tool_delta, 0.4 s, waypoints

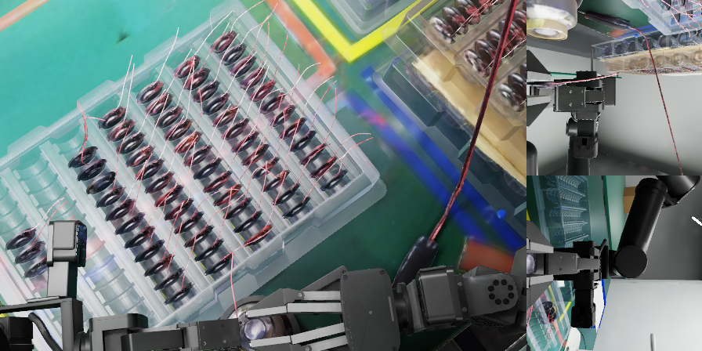R 0 724 44, -99 4 -12, -12 0 99, 21. L -37 735 39, 99 -1 12, -1 -100 -1, 15. Camera 884, 0 97 26, 100 0 0

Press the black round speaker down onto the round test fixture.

R483499501500500500479 L501499484501500500501
